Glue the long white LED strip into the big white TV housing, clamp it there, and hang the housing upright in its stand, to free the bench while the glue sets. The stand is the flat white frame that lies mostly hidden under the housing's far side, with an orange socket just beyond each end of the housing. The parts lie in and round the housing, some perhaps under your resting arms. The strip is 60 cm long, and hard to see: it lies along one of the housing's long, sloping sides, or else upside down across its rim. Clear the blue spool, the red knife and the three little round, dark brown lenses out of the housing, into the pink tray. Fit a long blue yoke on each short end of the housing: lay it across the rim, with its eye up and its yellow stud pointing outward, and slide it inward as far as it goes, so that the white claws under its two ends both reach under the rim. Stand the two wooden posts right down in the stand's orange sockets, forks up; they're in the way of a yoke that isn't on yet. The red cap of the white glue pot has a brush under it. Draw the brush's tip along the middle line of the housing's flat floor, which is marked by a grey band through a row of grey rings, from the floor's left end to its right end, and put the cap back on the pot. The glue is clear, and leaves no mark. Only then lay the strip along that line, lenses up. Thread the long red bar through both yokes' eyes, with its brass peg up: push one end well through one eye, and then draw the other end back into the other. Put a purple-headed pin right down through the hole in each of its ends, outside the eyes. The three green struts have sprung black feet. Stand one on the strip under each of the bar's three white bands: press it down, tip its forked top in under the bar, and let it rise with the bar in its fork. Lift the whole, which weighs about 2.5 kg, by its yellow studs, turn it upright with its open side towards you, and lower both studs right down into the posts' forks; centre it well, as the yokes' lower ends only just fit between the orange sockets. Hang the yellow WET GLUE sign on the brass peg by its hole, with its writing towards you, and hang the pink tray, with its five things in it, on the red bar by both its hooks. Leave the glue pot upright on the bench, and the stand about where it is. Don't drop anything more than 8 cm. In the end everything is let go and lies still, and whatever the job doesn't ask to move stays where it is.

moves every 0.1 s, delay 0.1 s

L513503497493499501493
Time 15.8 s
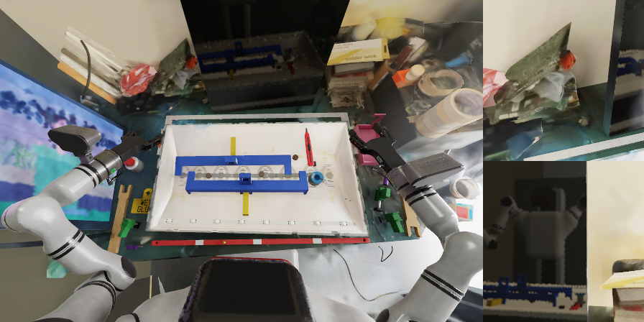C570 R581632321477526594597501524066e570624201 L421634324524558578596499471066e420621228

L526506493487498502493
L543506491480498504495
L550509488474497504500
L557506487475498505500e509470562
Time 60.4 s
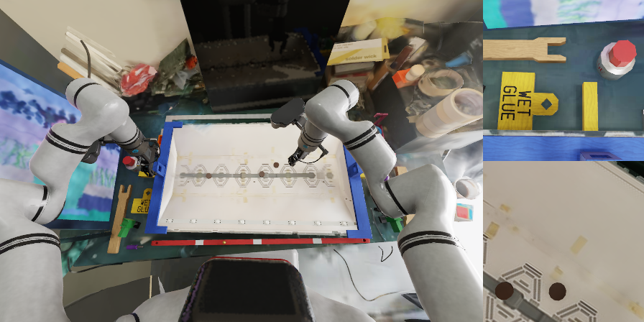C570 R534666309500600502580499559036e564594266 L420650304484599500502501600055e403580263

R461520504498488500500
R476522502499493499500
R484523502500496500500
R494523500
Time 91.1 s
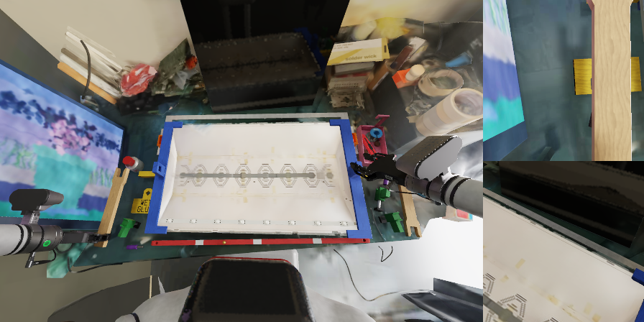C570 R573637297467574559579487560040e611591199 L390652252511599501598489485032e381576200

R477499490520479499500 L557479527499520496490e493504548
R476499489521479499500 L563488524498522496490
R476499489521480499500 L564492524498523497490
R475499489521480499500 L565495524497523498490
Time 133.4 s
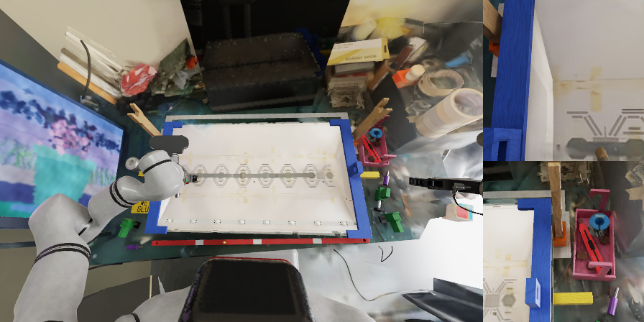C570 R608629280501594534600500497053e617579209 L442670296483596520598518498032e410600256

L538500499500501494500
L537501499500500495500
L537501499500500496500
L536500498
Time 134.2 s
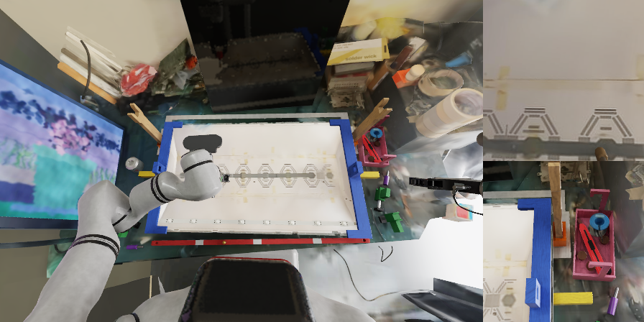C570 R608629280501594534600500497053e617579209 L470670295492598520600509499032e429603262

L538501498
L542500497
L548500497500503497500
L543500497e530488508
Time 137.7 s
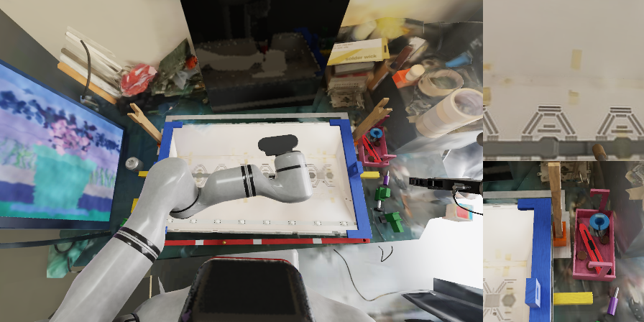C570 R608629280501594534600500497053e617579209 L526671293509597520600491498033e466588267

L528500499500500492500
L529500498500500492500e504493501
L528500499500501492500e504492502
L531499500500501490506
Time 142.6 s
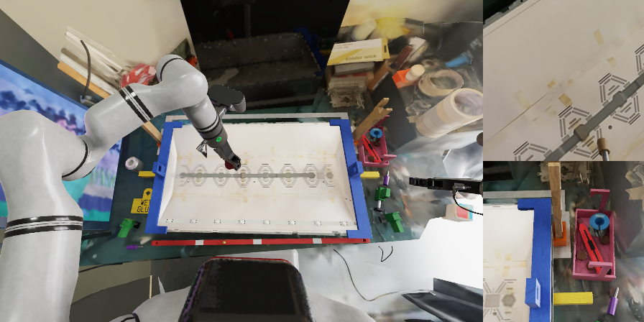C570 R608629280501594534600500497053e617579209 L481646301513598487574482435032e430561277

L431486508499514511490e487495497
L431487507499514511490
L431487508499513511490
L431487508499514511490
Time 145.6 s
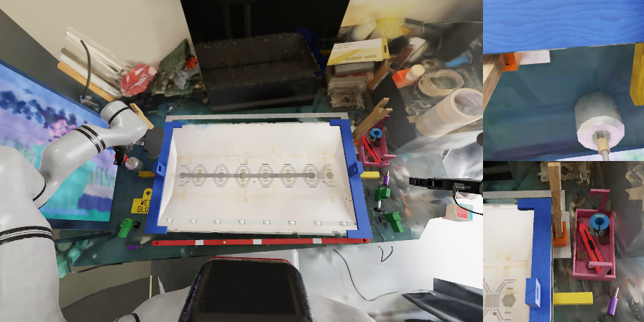C570 R608629280501594534600500497053e617579209 L381663316444582507487499401032e407571268

L499506499
L499506500
L499507500
L499506499
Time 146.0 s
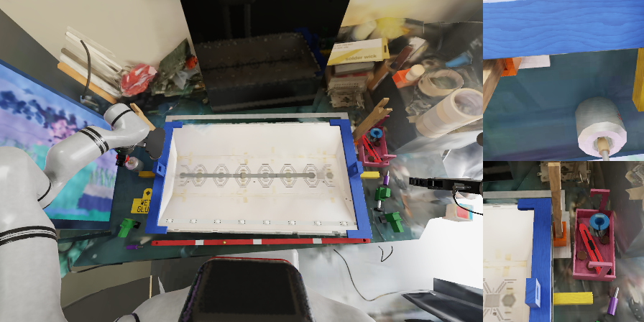C570 R608629280501594534600500497053e617579209 L381665316444582507487500401032e408572268

L499506499
L499506500
L499506499
L499506499
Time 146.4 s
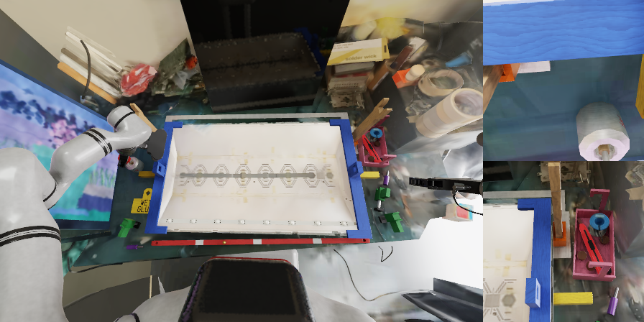C570 R608629280501594534600500497053e617579209 L381667316444582507487500401032e408574268

L499507499
L500506500
L499506499
L499506499
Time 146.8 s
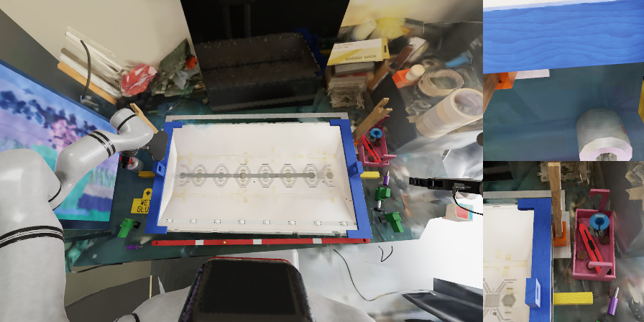C570 R608629280501594534600500497053e617579209 L381670316444582507487500401032e409576268

L499506499
L499506500
L499507500
L499506499
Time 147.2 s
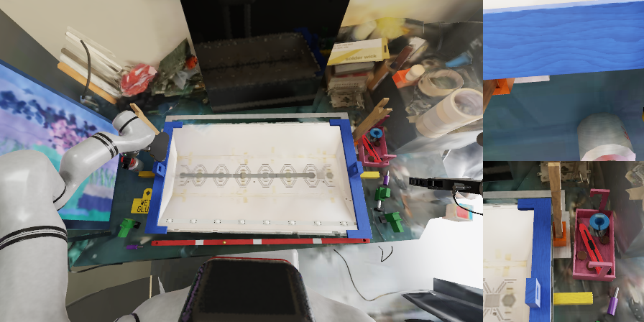C570 R608629280501594534600500497053e617579209 L380672316444582507487500401032e410577268

L500506499
L499506499
L500500500
L500500500
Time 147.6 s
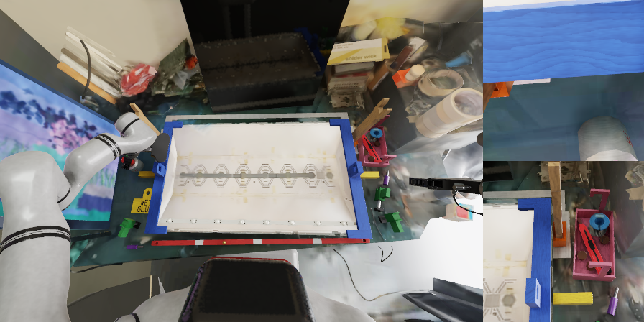C570 R608629280501594534600500497053e617579209 L380673316443582507487500401032e410578268

L500499500
hold
hold
L500502500
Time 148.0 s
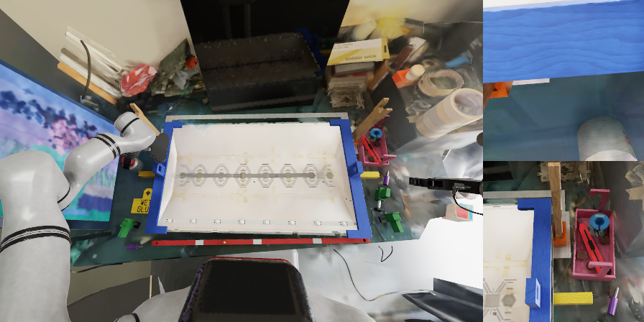C570 R608629280501594534600500497053e617579209 L380673316443582507487499401032e410578268

L500505500
L501506500
L500500500
L500500500500500500490
hold
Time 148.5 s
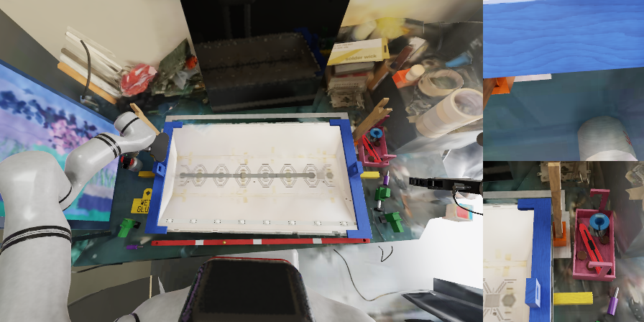C570 R608629280501594534600500497053e617579209 L379673317443582507487500401032e411578268

hold
hold
hold
R485503498498494500481 L500500500500500500518
R471507496496487500481 L500500500500500500518
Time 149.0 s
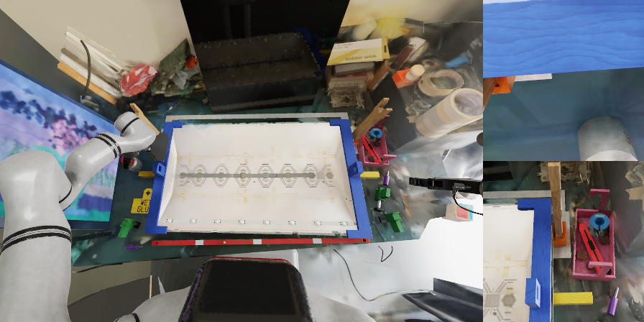C570 R607630280500594533600500499050e617579210 L379673317443582507487500401033e411578268

R453511493493478500487 L500500500500500500514
R443514492492474500500 L500500500
R435514492491471500500 L508488499
R434514491491470500500 L517476498
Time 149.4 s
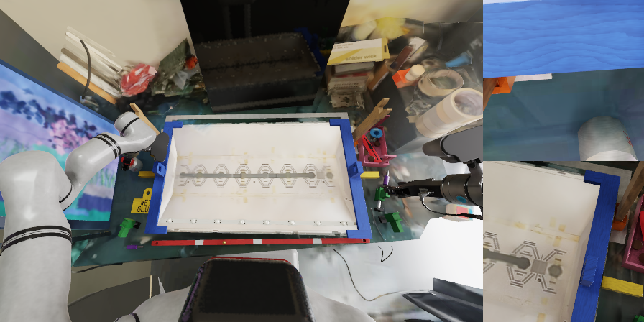C570 R588635277492597522596502529034e616579219 L380673316443582507487500401048e411578268

R433513492491469500500e487496550 L520468498502497498500
R433514492491469500500e480497555 L518466497503494497500
R433513494492469501500 L514467496506488494500
R432513493491469501500 L512469495508483492500
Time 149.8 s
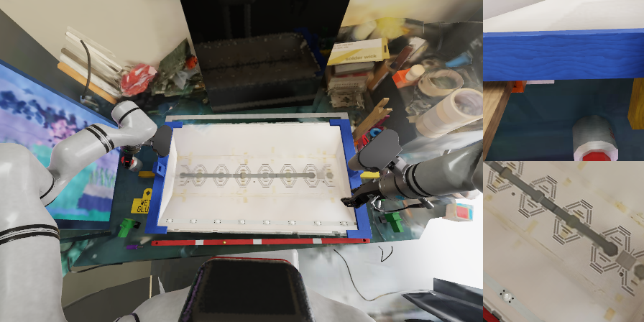C570 R562642273487599503575508565034e609579239 L388662315446584506494503400048e409570268

R432514491491470500500 L512468492510478489500
R432514491491469500500 L516466491511475487500
R433514490491469501500 L515475490512474487500
R434514490491471501500e432500536 L515485490512474487500e479494482
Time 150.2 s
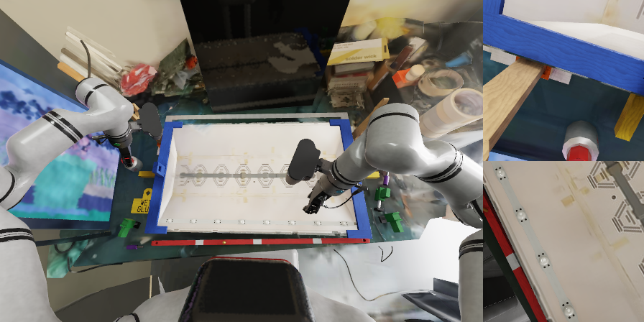C570 R536648269490598484541519589034e589583261 L396650312460591504528516405048e402562265

R443512491492475500500e436496527 L515493488511474486500e478500480
R450510492493479500500 L514496488511474486500
R463508493495484500500 L515497488511474486500
R473506494496488500500 L516496490512474487500
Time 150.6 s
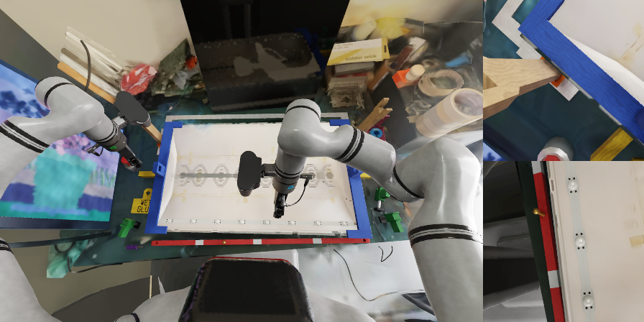C570 R515653266497596471510529595034e566582271 L404647308477597508565521427048e394561257

R487503497498494500500 L515495490512474487500
R495501498 L515495489512475486500
L514492489511475487500
L513489489511475488500e484500469
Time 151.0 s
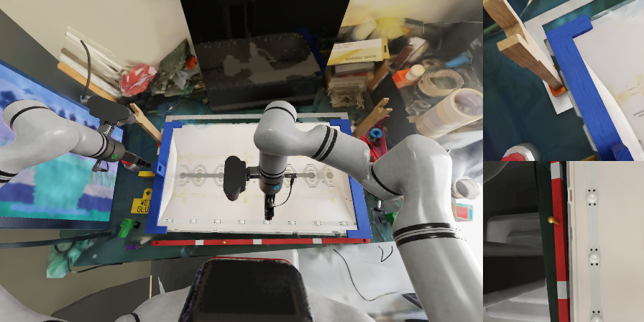C570 R510654265499595469503531595034e558582272 L413644304494598521593513466048e385560245

L512488492510479489500e487501472
L508491491508483491500
L505493494506487494500
L504494496505491496500
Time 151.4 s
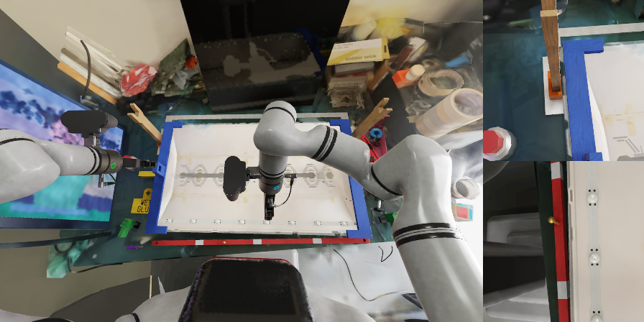C570 R510654265499595469502531595034e558582272 L418640301501595532600501493048e381559236

L501496499503496498500
hold
hold
hold
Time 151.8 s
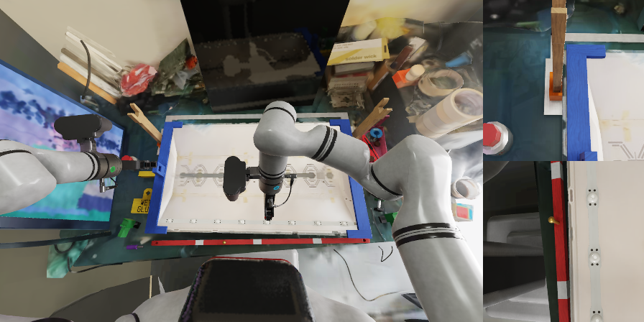C570 R510654265499595469503531595034e557583271 L418639301501594534600500497048e380559233

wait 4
R491510497
R483520495499500500500
R477526491
R476528490498499500500
R483528489
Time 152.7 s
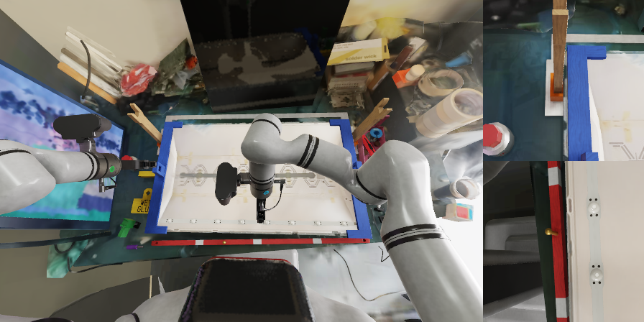C570 R504662263499595468503532595034e553586270 L418639301501594534600500497048e380559233

R491526490
R497522492
R498519493
R499511496500501500466
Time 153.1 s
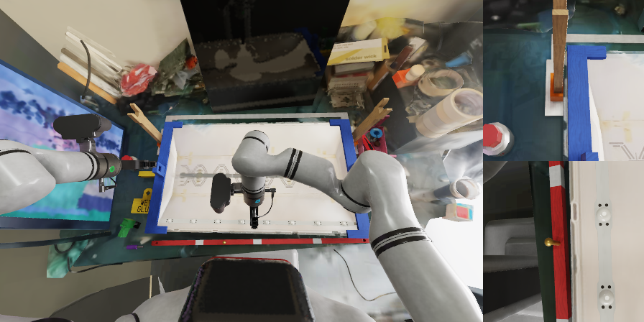C570 R500672260500594467502533594034e549591268 L418639301501594534600500497048e380559233

R500503498500500500466
R500500498499500500478
R500500500500500500487e501495503
R500500500500500500487e501495503
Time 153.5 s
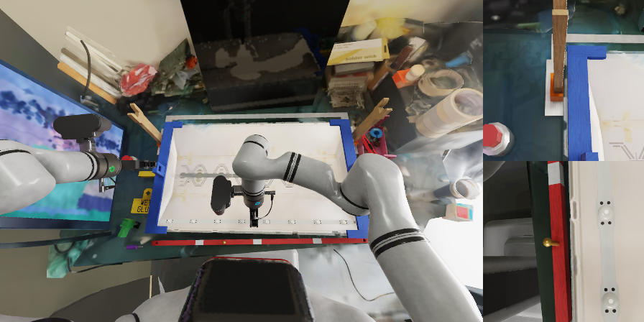C570 R500674259499594467503533594013e549592267 L418639301501594534600500497048e380559233

R500499500500500500487
hold
hold
R500499509502500500490
R501498518504500500490
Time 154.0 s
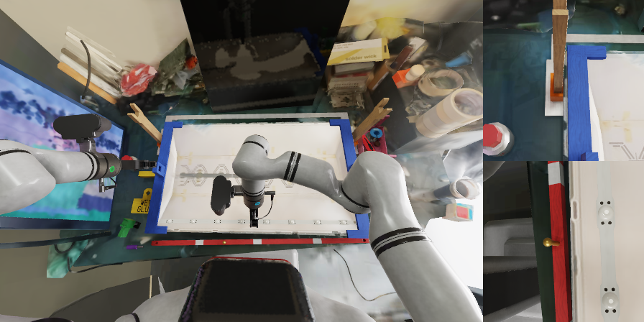C570 R500673259499594467502533594013e549591268 L418639301501594534600500497048e380559233

R501499528506500500490
R501500533507500500490
R500501536508500500490
R500500536508500500490
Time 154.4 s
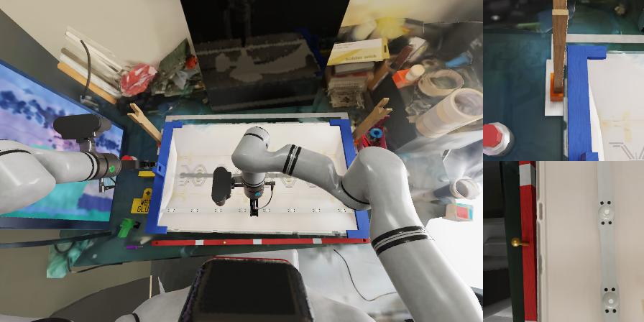C570 R500674270500597475502525597013e548588269 L418639301501594534600500497048e380559233

R500500535508501500490
R501500535508501500490
R501500535508500500490
R501500535508500500490
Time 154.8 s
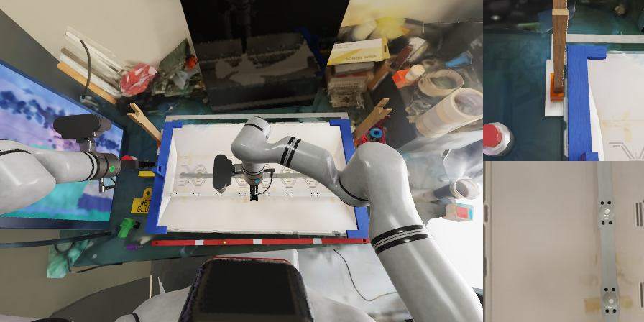C570 R501674285500599487502513599013e546585270 L418639301501594534600500497048e380559233

R501500534508500500490
R502500534508500500490
R501500530506500499490
R501500525505500499490
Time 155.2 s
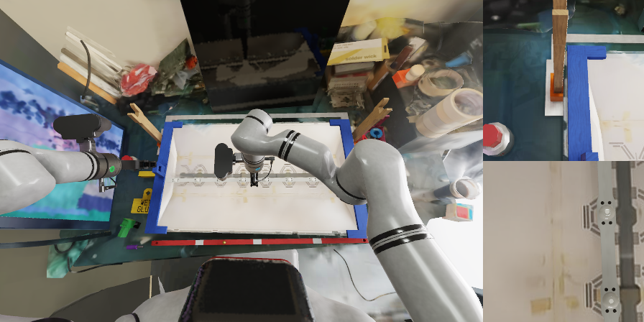C570 R502674298500600497503503600013e544583270 L418639301501594534600500497048e380559233

R499500512503500500490
R499500503
hold
hold
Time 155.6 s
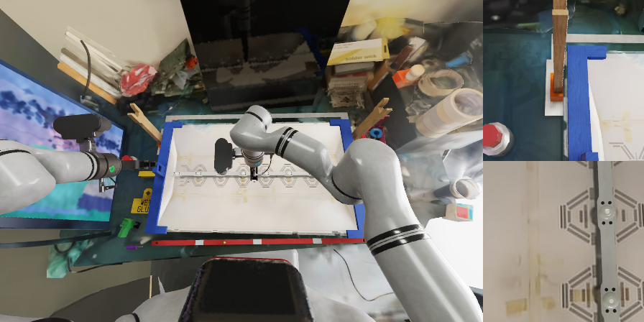C570 R501674301500600499502501600013e542582270 L418639301501594534600500497048e380559233

hold
R500505501
R500511500
R501514499
R500514498
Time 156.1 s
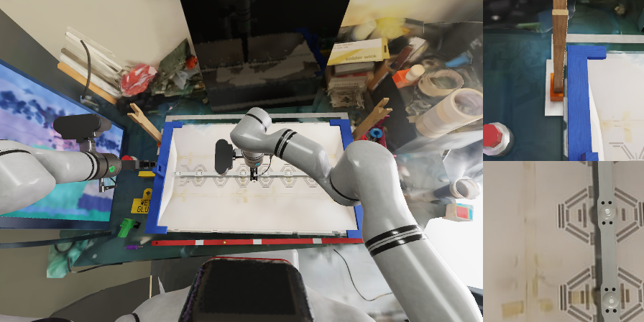C570 R501677301500600500503500600013e542583270 L418639301501594534600500497048e380559233

R500508499
R500503499
hold
hold
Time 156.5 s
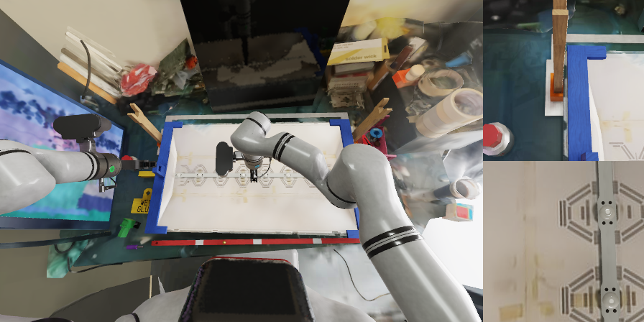C570 R501680301500600500503500600013e541585269 L418639301501594534600500497048e380559233

R501500500500500500519 L510503491497494496492
R500500500500500500519 L519506482495489491492
R500500500500500500516 L532510471492484486495
L537513464490479483500
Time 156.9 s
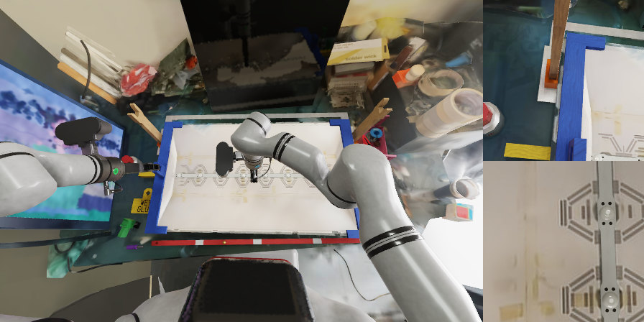C570 R501680301500600499503501600031e541584269 L425641294507595529598488514041e380561233

R500485500 L541514461488478481500
R500470500 L542514462488478480500
R508464500501504501500 L541514465487478480500
R517466499502507501500 L540514467486479479500e499531483
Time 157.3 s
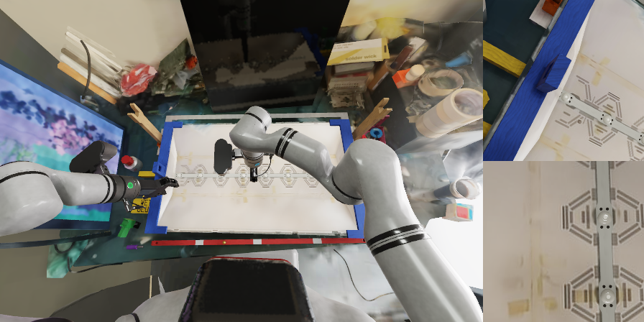C570 R501671300499600500505500600031e547582271 L441647279526595518582469548041e379568229

R538473496502514502500 L538513469485479479500e500534479
R552477493503520503500 L539513469484479478500
R566479492504524503500 L537512472486478478500
R569478491505526504500 L534512473486477479500
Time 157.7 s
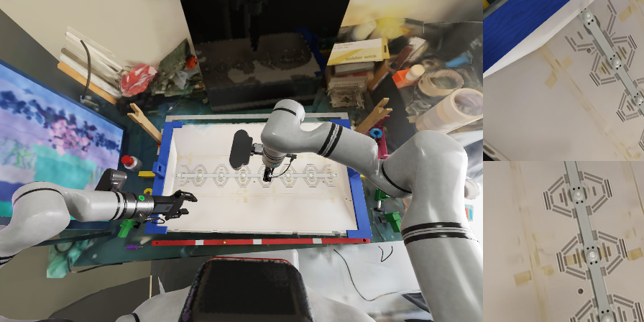C570 R518660297495600505530497595031e569579269 L456652268549587511552461577041e380579218

R572478491505527504500 L532513473487477479500
R572478490505527503500 L532512474489476478500
R571478488505527503500 L532512471490475479500
R571478487504526503500 L532511470490474479500
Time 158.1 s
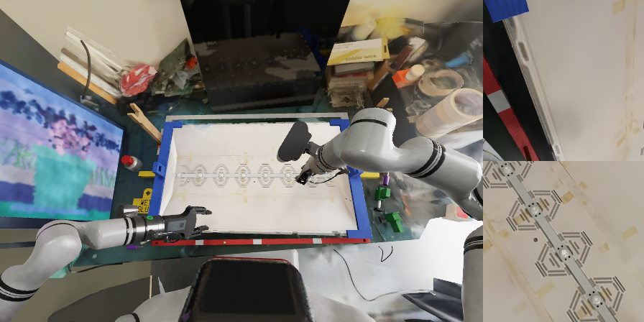C570 R541652293492599513560494580031e594577259 L466656258566574516517465592041e386588199

R572478487504527503500 L535511468490472481500
R571478487504527504500 L537511466489471483500e567503422
R570479485504527504500 L538508469490474488500e570495435
R570479484504528503500e525485433 L535508475490477491500
